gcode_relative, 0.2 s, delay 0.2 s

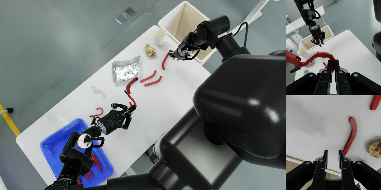R 359 -342 83, 22 -9 -97, 80 58 13, 25. L 258 99 327, -7 -91 -41, -88 25 -41, 8. Camera 112 169 1121, 19 -18 -96, -67 -74 0

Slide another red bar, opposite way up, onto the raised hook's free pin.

T1 G91 G1 X0.3 Y-1.9 Z-5.6 A-1.1 B0.4 C1.0 S26.1
T2 G91 G1 X-1.0 Y0.4 Z0.8 A-1.6 B1.6 C0.9 S0.0
